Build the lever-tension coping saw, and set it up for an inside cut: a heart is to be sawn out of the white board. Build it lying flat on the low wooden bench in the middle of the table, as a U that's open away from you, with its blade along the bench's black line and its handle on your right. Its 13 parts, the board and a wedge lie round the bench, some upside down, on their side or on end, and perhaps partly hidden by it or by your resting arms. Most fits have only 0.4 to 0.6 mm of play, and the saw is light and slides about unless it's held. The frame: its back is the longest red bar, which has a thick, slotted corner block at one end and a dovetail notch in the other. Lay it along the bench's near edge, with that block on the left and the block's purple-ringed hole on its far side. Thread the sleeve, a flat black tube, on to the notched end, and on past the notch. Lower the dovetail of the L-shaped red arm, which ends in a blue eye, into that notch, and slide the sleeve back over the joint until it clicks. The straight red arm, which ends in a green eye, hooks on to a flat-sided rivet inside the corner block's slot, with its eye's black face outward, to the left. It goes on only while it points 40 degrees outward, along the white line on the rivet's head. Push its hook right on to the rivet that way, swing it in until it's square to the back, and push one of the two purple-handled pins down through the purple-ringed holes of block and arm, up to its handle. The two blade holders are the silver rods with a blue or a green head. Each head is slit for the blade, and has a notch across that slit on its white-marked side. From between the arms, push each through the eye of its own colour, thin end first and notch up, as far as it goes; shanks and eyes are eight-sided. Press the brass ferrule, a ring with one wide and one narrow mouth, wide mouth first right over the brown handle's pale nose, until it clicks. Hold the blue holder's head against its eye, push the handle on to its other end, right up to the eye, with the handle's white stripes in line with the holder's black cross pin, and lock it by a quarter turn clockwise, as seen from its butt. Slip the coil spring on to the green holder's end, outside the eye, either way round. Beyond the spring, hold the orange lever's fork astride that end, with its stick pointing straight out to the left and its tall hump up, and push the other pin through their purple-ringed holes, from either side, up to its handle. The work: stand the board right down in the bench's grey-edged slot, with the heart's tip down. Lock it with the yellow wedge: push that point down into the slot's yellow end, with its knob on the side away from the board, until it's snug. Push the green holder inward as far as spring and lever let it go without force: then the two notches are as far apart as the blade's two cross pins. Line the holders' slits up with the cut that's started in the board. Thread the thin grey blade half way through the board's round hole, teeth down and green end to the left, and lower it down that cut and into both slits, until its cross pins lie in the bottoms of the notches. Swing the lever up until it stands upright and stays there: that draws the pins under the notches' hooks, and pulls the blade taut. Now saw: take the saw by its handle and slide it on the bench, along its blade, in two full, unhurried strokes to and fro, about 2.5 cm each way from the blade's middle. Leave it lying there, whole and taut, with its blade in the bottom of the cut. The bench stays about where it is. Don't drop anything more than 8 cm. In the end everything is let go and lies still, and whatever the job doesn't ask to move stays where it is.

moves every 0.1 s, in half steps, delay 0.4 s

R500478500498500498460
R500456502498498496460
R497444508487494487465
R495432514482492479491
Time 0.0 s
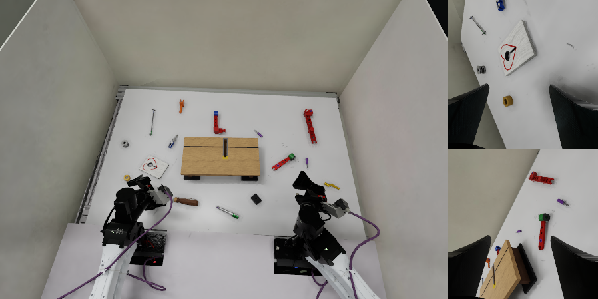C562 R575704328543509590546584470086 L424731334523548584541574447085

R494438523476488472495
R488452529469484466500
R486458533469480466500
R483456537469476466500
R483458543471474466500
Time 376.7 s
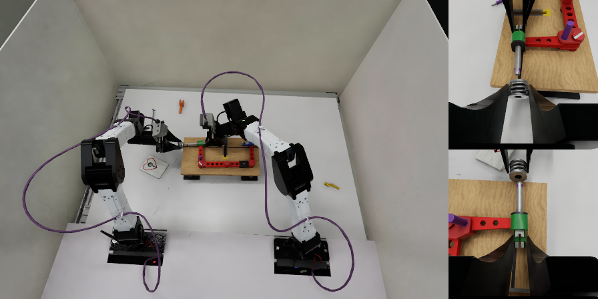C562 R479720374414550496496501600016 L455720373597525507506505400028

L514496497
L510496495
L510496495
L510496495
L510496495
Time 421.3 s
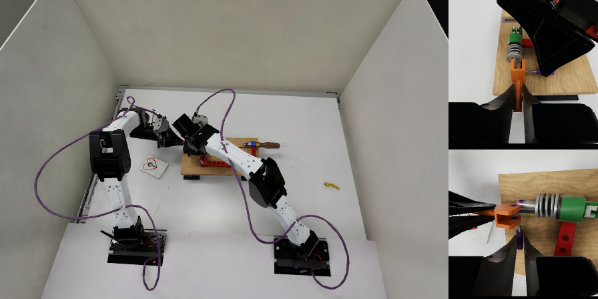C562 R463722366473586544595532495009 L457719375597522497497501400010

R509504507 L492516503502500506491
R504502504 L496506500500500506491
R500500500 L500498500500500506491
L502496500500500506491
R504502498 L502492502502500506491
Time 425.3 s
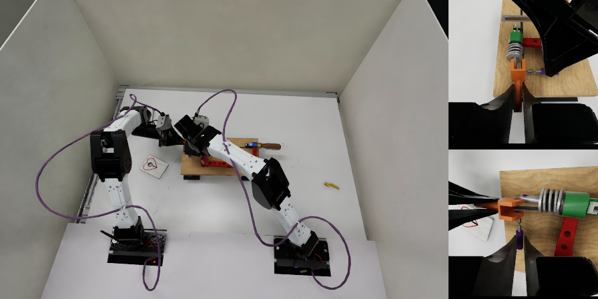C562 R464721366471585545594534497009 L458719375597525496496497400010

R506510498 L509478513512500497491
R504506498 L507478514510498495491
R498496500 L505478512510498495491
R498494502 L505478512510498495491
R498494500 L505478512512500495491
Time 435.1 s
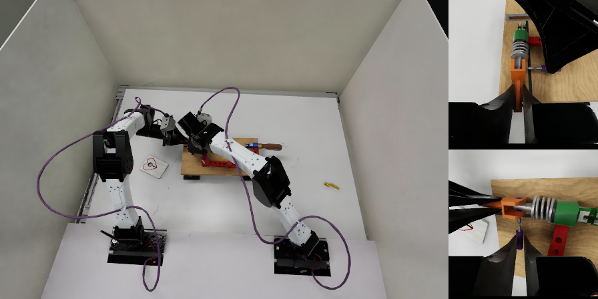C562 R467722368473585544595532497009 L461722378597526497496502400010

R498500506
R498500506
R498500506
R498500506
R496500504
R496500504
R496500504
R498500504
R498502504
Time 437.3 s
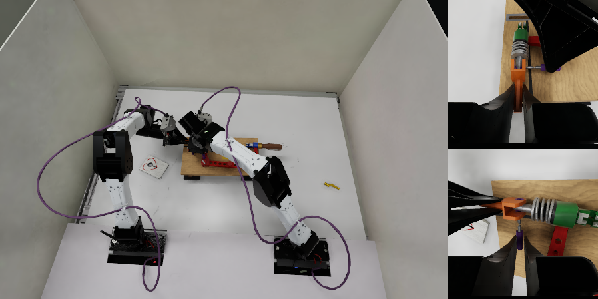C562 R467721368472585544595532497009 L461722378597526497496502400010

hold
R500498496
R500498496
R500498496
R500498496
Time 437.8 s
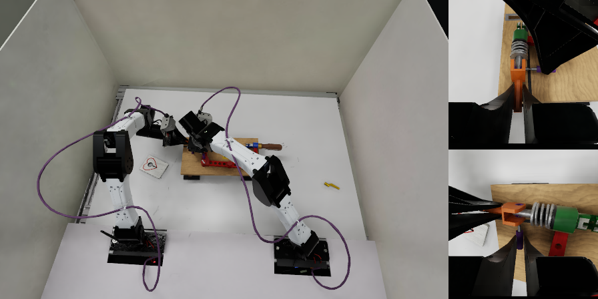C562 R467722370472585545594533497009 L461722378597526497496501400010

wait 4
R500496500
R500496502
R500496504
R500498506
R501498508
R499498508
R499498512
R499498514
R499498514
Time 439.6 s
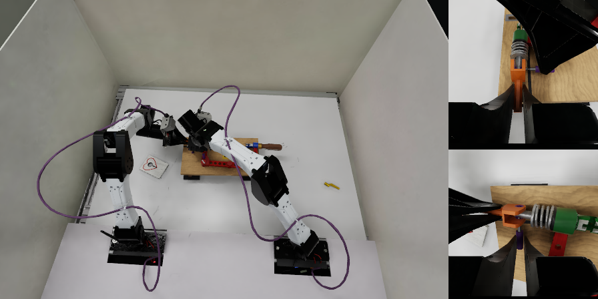C562 R467722370474586544595531496009 L461722378597525497496501400010

R499498512
R499498510
R499498508
R499498508
R498498506
hold
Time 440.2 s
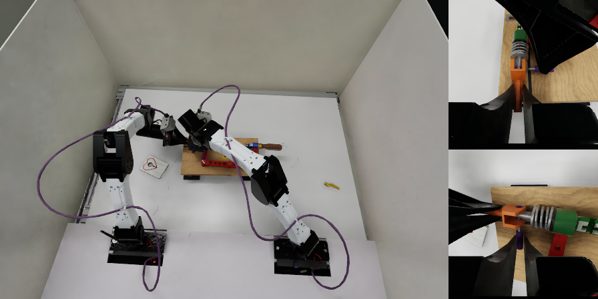C562 R467722371473586544595531497009 L461722378597525497496502400010

hold
hold
R498498502
R498498504
R499498508
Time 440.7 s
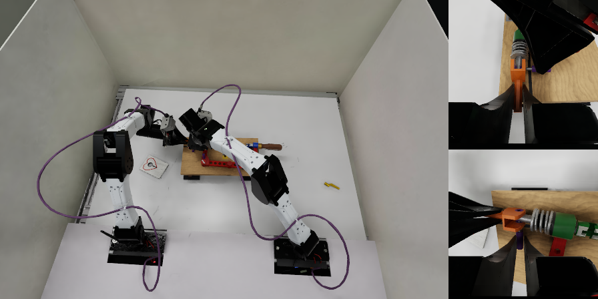C562 R467722372473585544595532497009 L461722378597525497496502400010

R499498510
R499500510 L500500498
R499498510 L502500496
R501496510 L502500494496500500491
R500496506 L502502494
R502494504500502500492 L501502492494500500491
R502494506 L501504492492500501491
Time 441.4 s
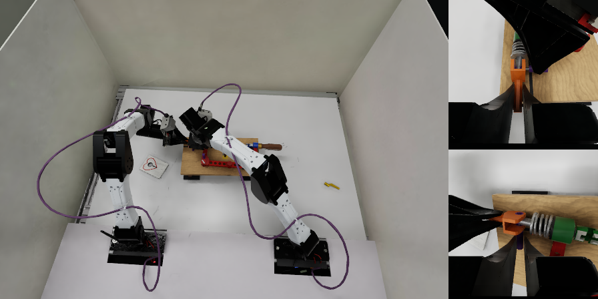C562 R467722373472585545595532497009 L461722378597526497496503400010

R502494506 L501504492492500501491
R502494506 L501504492492500501491
R502494506 L501504492494500500491
R502494506 L501504492494500500491
R502494506 L501504492494500500491
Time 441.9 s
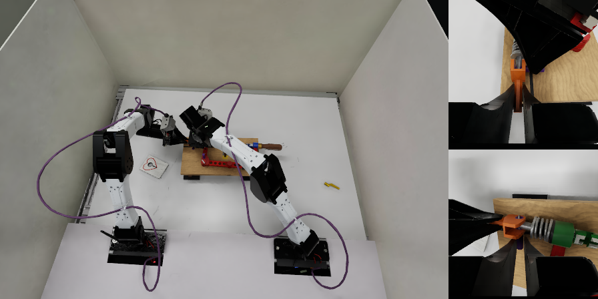C562 R467722374472585545595532497009 L461722378597526497496503400010

R502494506 L501504492494500500491
R502494506 L501504492494500500491
R502494506 L501504492
R502496506 L501504492
R502496506 L501504492
R500496506 L501504492
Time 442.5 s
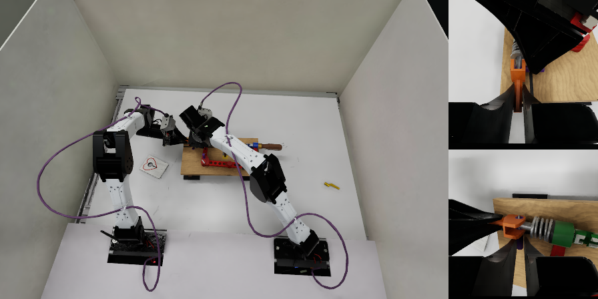C562 R467722374472585544595532497009 L461722378597526497496502400010

R500496506 L501502492
R500494506 L502502494
R501496508 L502502496
R501496508 L502504496
R501496508 L500504496
R501496508 L500504496
R501496508 L500502496
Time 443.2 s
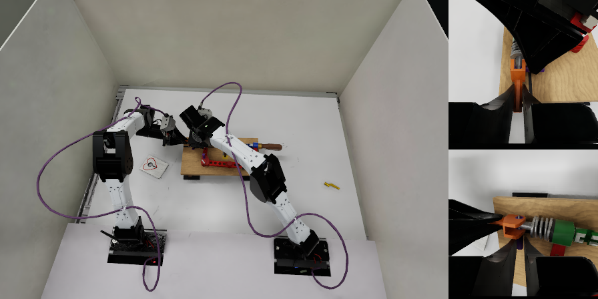C562 R467722374472586544595532496009 L461721378597526497497502400010

R501496508 L500502496
R501496508 L500504496
R500496506 L500504496
R500496506 L500502496
R500498502 L500502498
R500498496500500500492
R500498496500500500514
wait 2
R502502496500498498493
R504504494498498498491
R504504494498498498493
R506506494
R506506494
R506506494
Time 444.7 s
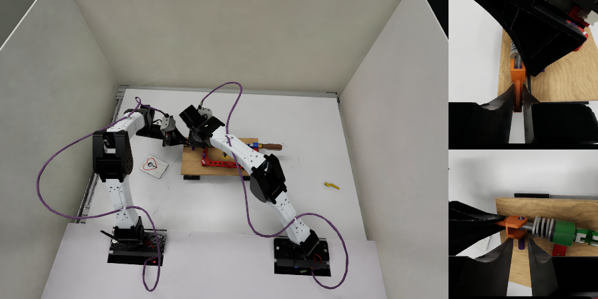C562 R466721374471585544594534497016 L461722377596527497496501400010

R506506494
R506506494
R506506496
R506506496
R506506494
R509496487
R511486479
R514472469
R517460463 L502498504
R518446465 L503498508506500498491
R516436467 L503500514510500497491
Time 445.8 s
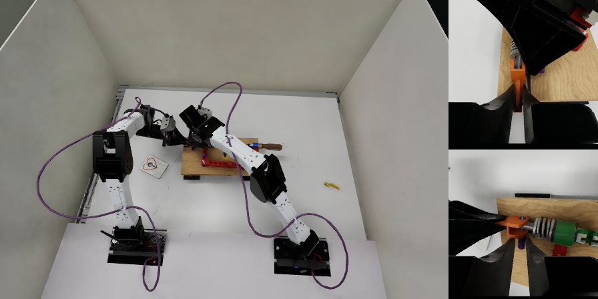C562 R467721374471585544594534497014 L461722377596527497496500400010

R544448471491480487527 L501500518512500497491
R570462465484460477527 L501500520514498497491
R603482460479438465519 L501500520514498497491
R625496455473422460500 L501498518512498497491
R628494447471408464500 L499498516512500499491
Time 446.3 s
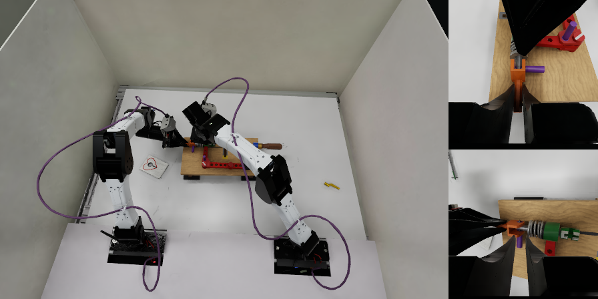C562 R472711377473582551594534495020 L461722375596527495496495400010

R622488437472400468500 L499498514510500499491
R613484428472394476500 L499498512508500499491
R607484422473390482500 L499498510508500499491
R602494418473388488500 L499498508
R600510417471388492500 L498498506
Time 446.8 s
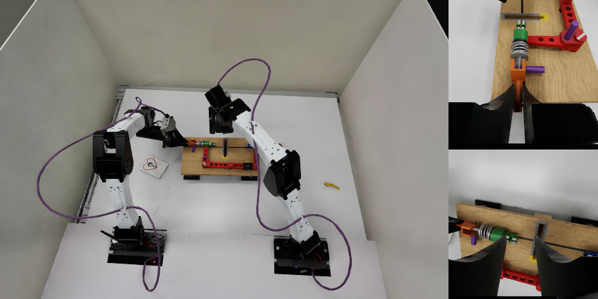C562 R496710384480588543598515517040 L461722376597526496496497400010

R592524413472388500500 L496498504
R580526414474388506500 L496498502
R568526411481388515500 L498498502
R556520414488388523500
R544518411494392532500
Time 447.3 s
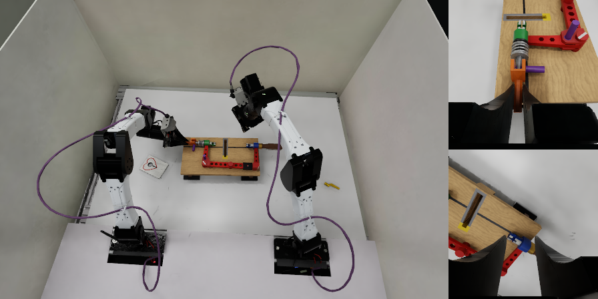C562 R528707385476593528577500564040 L461722377597525496496500400010

R532514415501394538500
R496524422497416536500
R459532435494434534500
R430538445488454531500
R416538450486466531500
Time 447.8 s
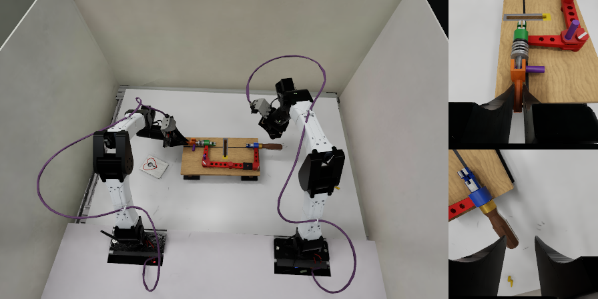C562 R553713379466593513536499593040 L461722377597525496496500400010

R419522456486476529500
R420510454484482527500
R422500453482484527500
R422498453482484527500
R422500451480484528500
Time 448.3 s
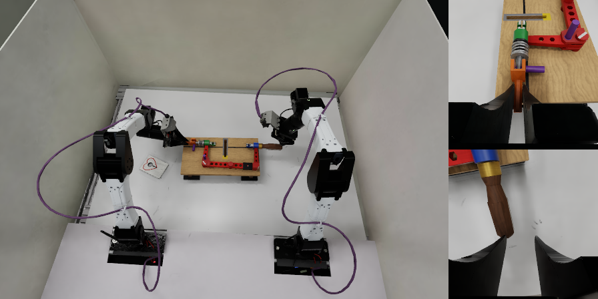C562 R558719376461592509516497599040 L461722377597525496496500400010

R422500449480484528500
R424500451480486528500
R430500451480488528500
R443500456482492525500
R465502462481496521500
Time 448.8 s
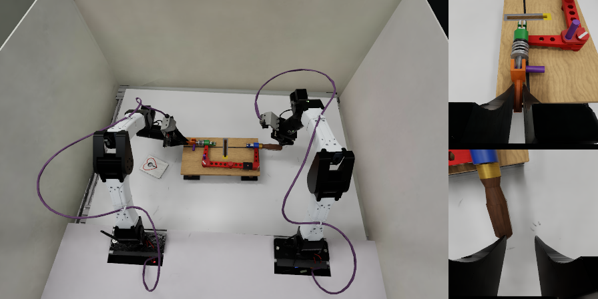C562 R557720377461592510514495599040 L461722377597526497496501400010

R480502471485500515500
R491500485491502509500
hold
R506502506
R509504509
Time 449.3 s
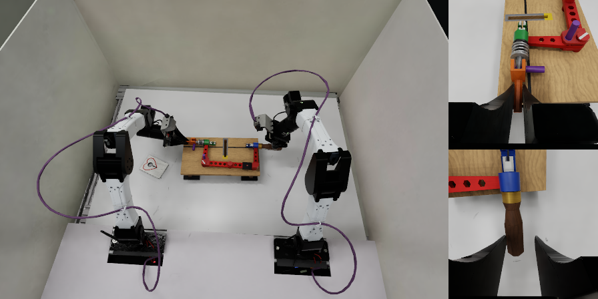C562 R549719372453588503508501600040 L461722377597526497496502400010

R511504509
R511504509
R509504509
R507504508
R507502508
R507502508
R504500506
R504500506
R504498506
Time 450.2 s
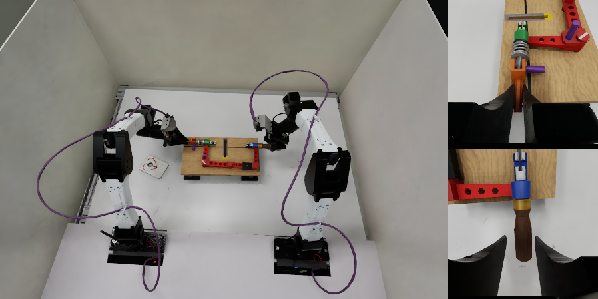C562 R547719370449586499508505600040 L461722377597526497496502400010

R502498504
R502498504
R500498504
R500498504
R500496504
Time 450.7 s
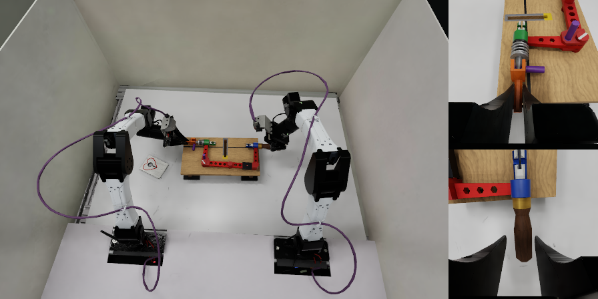C562 R548720370450587499508506599040 L461722377597526497496501400010

R500496504
R500498502
R500498502
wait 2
R494508504502498504500
R490516505504496504500
R490520505504496504500
R488526499502494504500
R485532491500494504500
R485534489498494506500
R485530489498494506500
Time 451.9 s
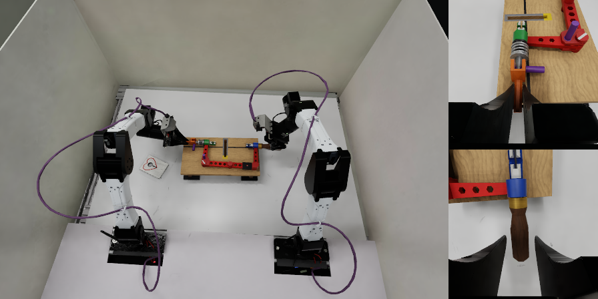C562 R548720372450587502508503600040 L461722377597526497496501400010

R485526489498494506500
R483528489498494506500
R485526487498494506500
R485520487498494506500
R485516487498494506500
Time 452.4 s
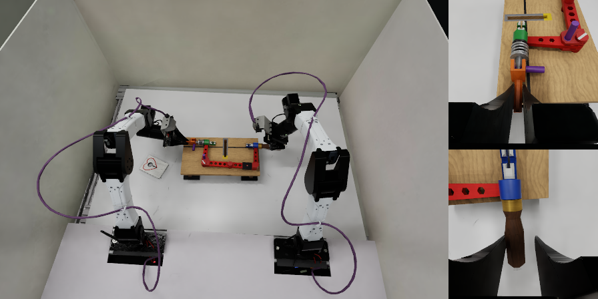C562 R548723373450587503508501600040 L461722377597526497496501400010

R485512487498494506500
R485512487498494506500
R485512487498494506500
R485508487498494504474
R487502491498496504474
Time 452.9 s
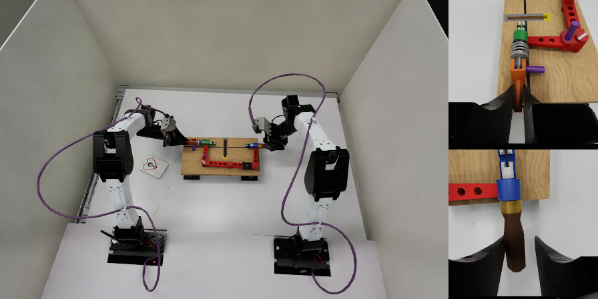C562 R548725373450587504508501600040 L461722377597526497496501400010

R490496495498496502481
R490496497500498502489
R490496497500498502489
R492496497498498502489
R492496497
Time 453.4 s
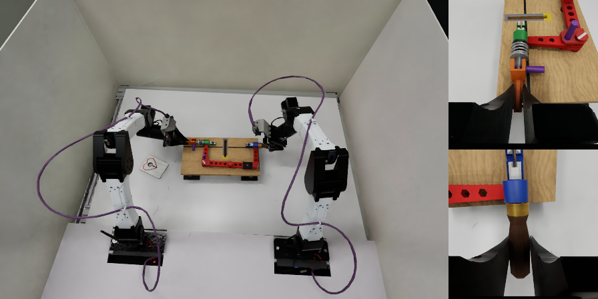C562 R547727372449586502507501600026 L461722377597526497496501400010

R494496496
R494496498
R494496500
R494496500
R494496500
R496496500
R496496500
R496496500
R498496500
R498496502
R498496502
R498496502
hold
R498498502 L498500500
R498498502 L496500498500500502491
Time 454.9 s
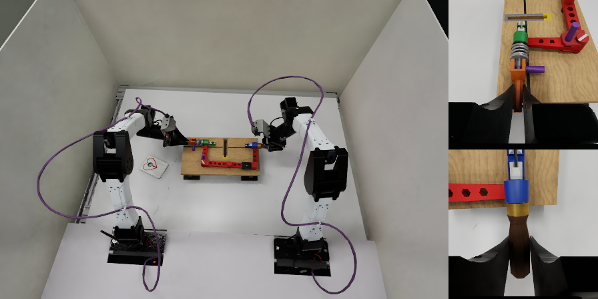C562 R546726372449586502506502600026 L461722377597526497496501400010

R494498502 L494498496
R492498503 L494498494500500504490
R488498503 L489498493
R486500503 L487496491502498506490
R484500501500500500490 L487496489502498506490
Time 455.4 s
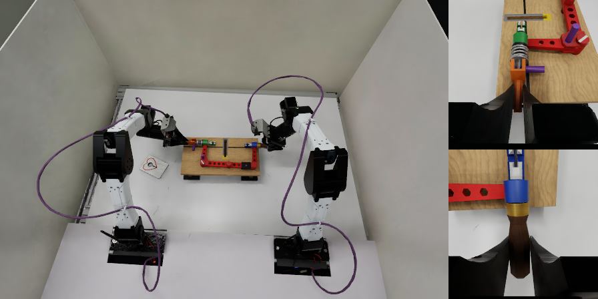C562 R545726372448585502505501600026 L461722377597526496496500400010

R482500501 L487496487505498508491
R484500503 L487496491505498508490
R486500505500500500490 L487498493505498508490
R486502505 L488498495504498506490
R484502505 L487498493504498506490
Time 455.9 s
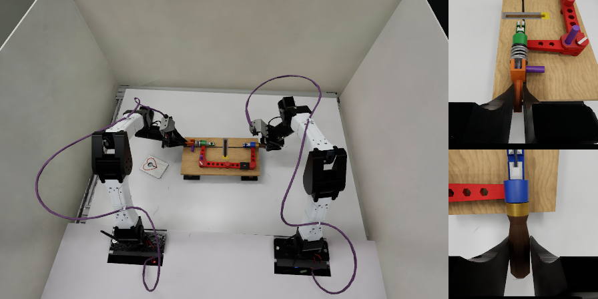C562 R543726372448585501504501600026 L460722376596526497497499400010

R484502503 L489498493504498506490
R484500503502500500490 L489498493504498506490
R486500503 L492498495504500504491
R488502503 L494498496
R492502503 L496498496
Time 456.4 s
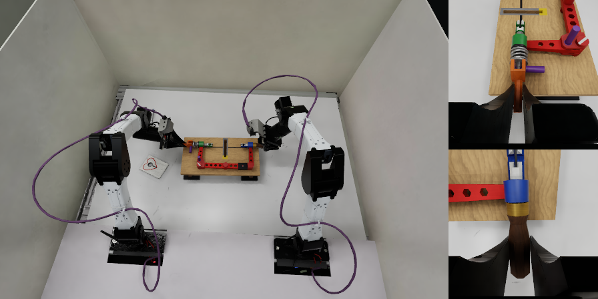C562 R541726372448585500502502600026 L458721374596529498499499400010

R494502504 L498498496
R494502504 L498498496
R494502504
R494502504
R494502504
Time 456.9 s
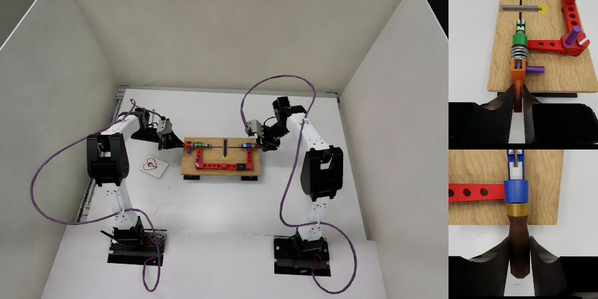C562 R540726371448585499502502600026 L457721373595530499499499400010

R496502504
R498502504
R500502504
hold
hold
hold
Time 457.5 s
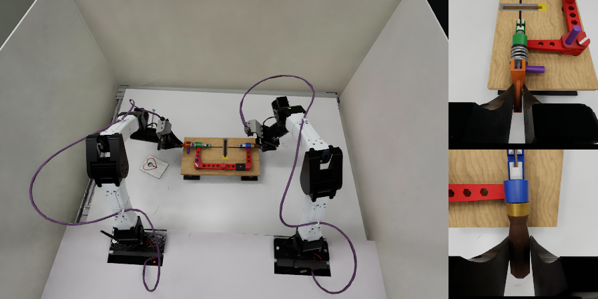C562 R539726371448585500502502600026 L456721373595531500499501400010

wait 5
R502500500500500500514 L500500500500500500514
R502496502 L498502498
R502496500500500500521 L498502498500500500514
R514500495498502496511 L496500502
R526500496496504494507 L494498504
R526502494495504492500 L494498504
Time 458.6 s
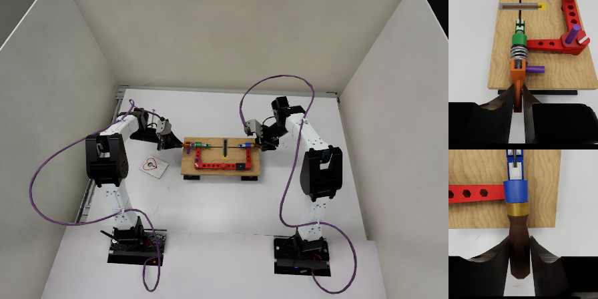C562 R538726372447585501502501600032 L456721373595531499499501400016

R526502492495502492500 L494498506
R524502492496502494500 L494498506
R526494492496502494500 L492490507
R526486494496502494500 L490480507
R526474496498502494500 L490466507
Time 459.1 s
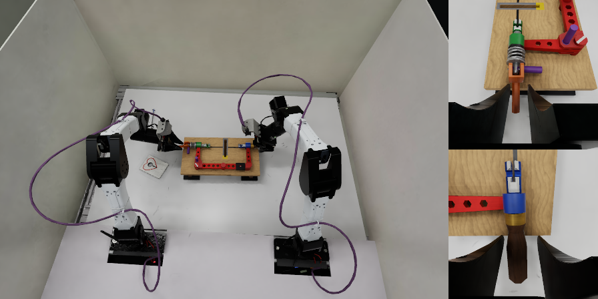C562 R536725373445584501501499600047 L456722372595531499499500400024

R526462502 L487452509
R526446504 L479440512
R530438502 L469432510
R534422500 L456440501490494507540
R538410495 L447454492475490512540
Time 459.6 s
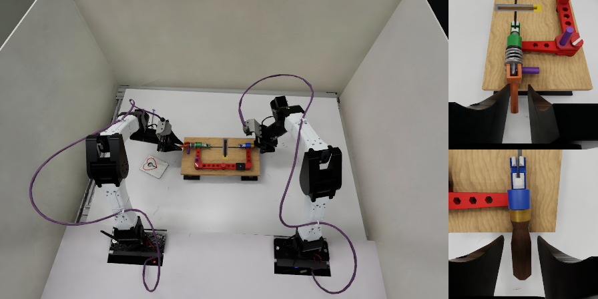C562 R537724372446584499502502600047 L456720372595531497498499400024

R581440486496510478479 L448482478453484521540
R622478473489522463479 L450504470438480527523
R665526454480534447484 L451518465426476531518
R686546442479540437500 L452520467424470534507
R691552426477542433500 L450520472424466536500
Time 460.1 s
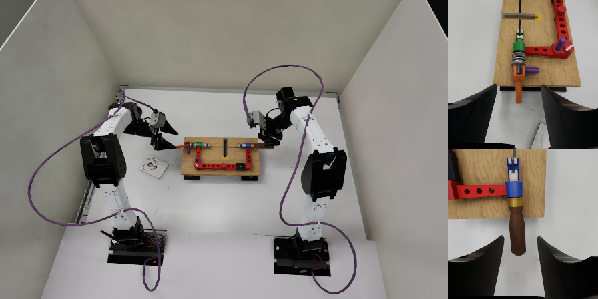C562 R540713373446584502503500600045 L451711373595532499500496400065

R689548422479542429500 L448520474425462538500
R685540421483542429500 L448518476427458539500
R684534415485542427500 L448518480429456539500
R679526403485542425500 L449516484431452541500
R675518395484540423500 L451514485433450541500
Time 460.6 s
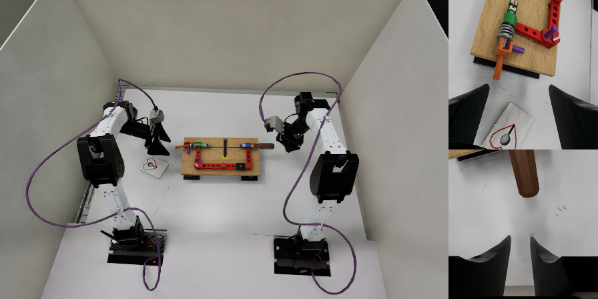C562 R569720363472596496527511596027 L444715366588548494519455413085

R646518407487534431500 L451514489437446543500
R621520423490526439500 L451512493441444542500
R581526458495516456500 L452512497443442544500
R555530482500508468500 L452512497445440544500
R538516497502504478500 L454514499447438544500
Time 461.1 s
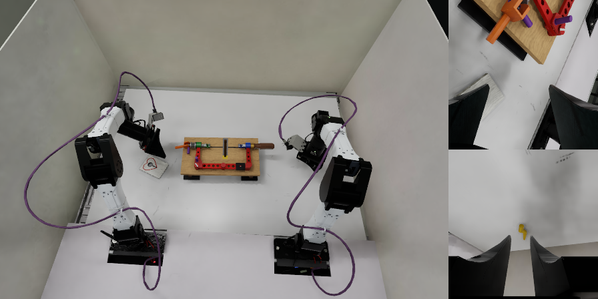C562 R597728344506599485553510584027 L437718360578562490548431446085

R530508498501502482500 L454516501449436544500
R526502494499502484500 L454516505451434544500
R523500490497502486500 L454516505453430545500
R523500488495502486500 L454518507455428545500
R523498486495502488500 L455518509457428545500
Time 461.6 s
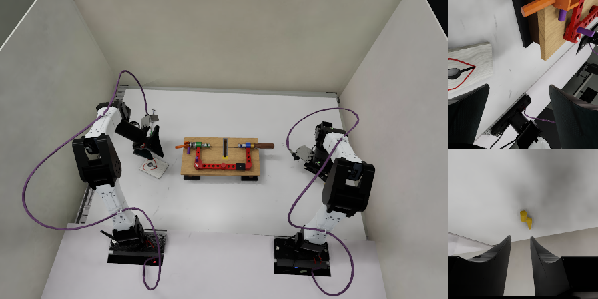C562 R604733340517597483559504581027 L432719358567574489572432485085

R519498487495502488500 L453518513461426547500
R515500489495500492500 L451518516463424547500
R508500495498500494500 L449520518467422546500
L447520520469422548500
L445522520471420548500
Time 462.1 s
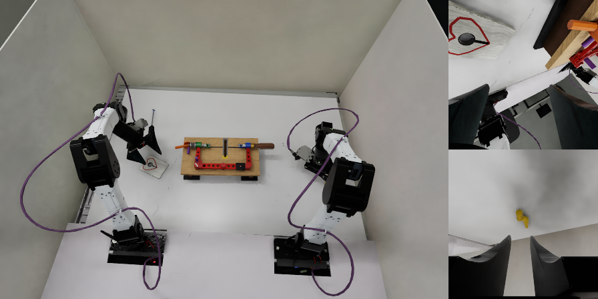C562 R605733340521596484559501581027 L427721358553584487583453530085

L443522522473420548500
L447530522479426544500
L449540522485434539500
L459550519492454531500
L467554518498468522500
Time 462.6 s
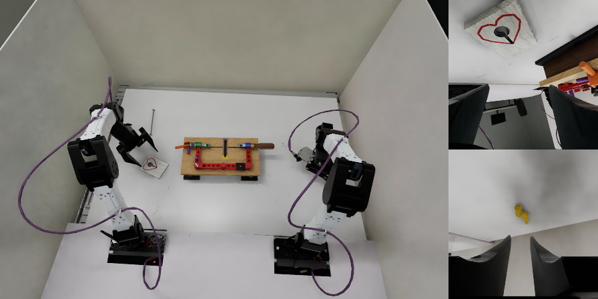C562 R607733339524595482559500580027 L421723359538592486570482569085

L471540520501480518500
L475528520503486514500
L475520518503490512500
L477518514503492510500
L479518512501492510500
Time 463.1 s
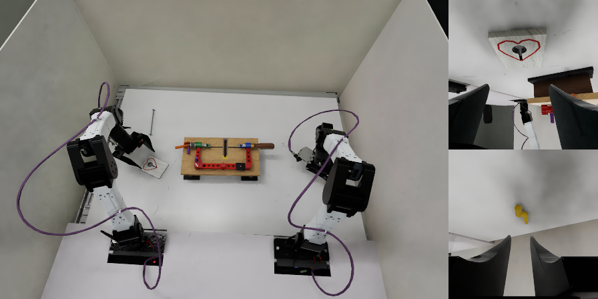C562 R607733339524595482559500580027 L418730360528595485549499587085

L479518512501492510500
L480516507501492508500
L486512505500496506500
L492510501
L500506500
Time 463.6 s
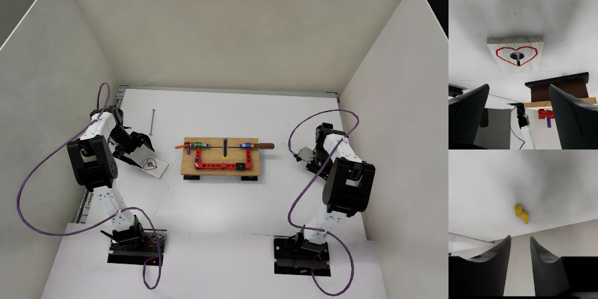C562 R607733339524595482559500580027 L417731361526596487548499588085

L502506498
L504504498
L504504496
L504502498
L504500498
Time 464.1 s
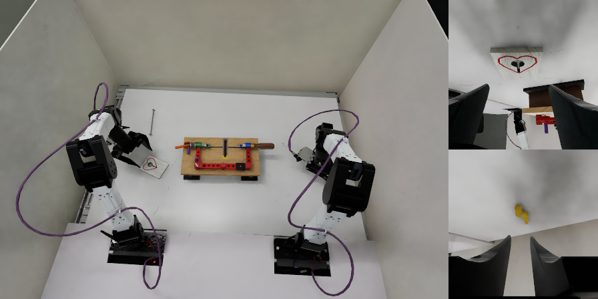C562 R607733339524595482559500580027 L414732362523597489545499589085

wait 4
R498508500 L502512496498498498500
R496516498500496500500 L502526494
R496528498 L500538494
R498536498 L500542500
R500528506 L496530506
R501526510 L497526510506498502500
